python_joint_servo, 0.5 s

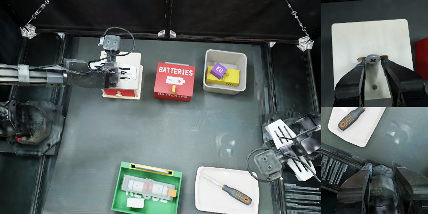R joints 29 -38 37 0 83 2, -88 -302 224, -7 12 -99, 88 47 0, 31. L joints 15 -2 31 41 56 -95, 204 171 134, 57 -2 -82, -4 -100 -1, 23. Camera -182 12 923, 30 0 -95, 4 -100 1
right.servo_j([0.515, -0.660, 0.642, -0.006, 1.447, 0.041])
right.gripper.move(0.031)
left.servo_j([0.266, -0.042, 0.535, 0.717, 0.986, -1.661])
left.gripper.move(0.023)

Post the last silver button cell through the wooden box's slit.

right.gripper.move(0.032)
left.servo_j([0.278, -0.028, 0.539, 0.739, 0.964, -1.684])
left.gripper.move(0.012)
